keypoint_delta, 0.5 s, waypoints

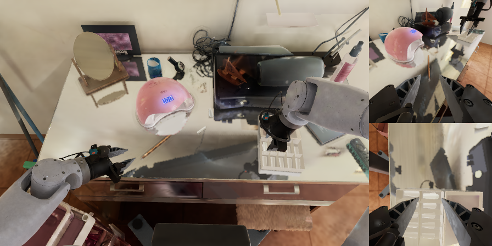R 247 816 433, -21 98 2, 9 0 100, 47. L -209 788 378, 63 55 55, 66 0 -75, 39. Camera 860, -3 84 54, 100 4 0

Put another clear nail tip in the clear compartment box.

R500473499499501498500500507 L500500500503500497497500503
